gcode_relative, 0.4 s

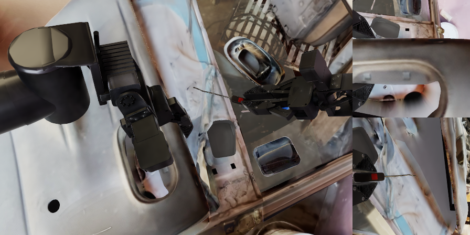R 426 -237 190, 37 68 -63, 86 -50 -4, 17. L 347 -24 253, -14 -23 -96, -15 97 -21, 71. Camera 156 -4 889, 35 -7 -94, -19 -98 0

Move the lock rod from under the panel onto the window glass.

T1 G91 G1 X-21.3 Y-55.7 Z-5.4 A-1.4 B0.0 C8.6 S0.0
T2 G91 G1 X-6.2 Y-10.5 Z-47.8 A6.6 B-3.9 C-0.5 S28.6
